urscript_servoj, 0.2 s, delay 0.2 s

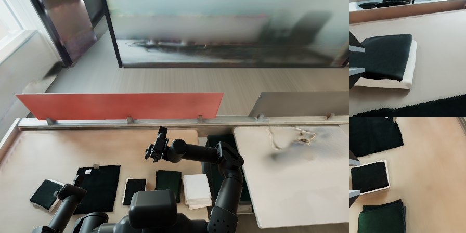R joints -83 -30 76 -116 -173 -9 -84, 387 49 349, 9 30 -95, -24 -92 -31, 35. L joints 12 54 -3 -97 22 76 30, 281 674 59, 19 82 -54, -16 -52 -84, 23. Camera -54 -57 1277, 63 -3 -78, -3 -100 2
servoj([-1.4573, -0.5171, 1.3268, -2.0225, -3.0162, -0.1645, -1.4610]) # right
rq_move(171) # right
servoj([0.2138, 0.9441, -0.0550, -1.6889, 0.3885, 1.3187, 0.5199]) # left
rq_move(199) # left

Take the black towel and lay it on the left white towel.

rq_move(170) # right
servoj([0.6463, 0.9071, 0.3678, -2.1323, 0.4820, 1.3198, 0.4898]) # left
rq_move(147) # left
